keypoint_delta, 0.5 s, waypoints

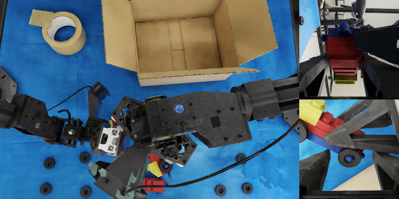R 13 502 35, -3 100 -3, -83 -1 56, 49. L 7 527 8, 98 2 -18, 2 -100 1, 31. Camera 681, 2 98 21, 100 -2 0

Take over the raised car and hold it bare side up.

R503443470514501526486498487 L504473496502568506483541495
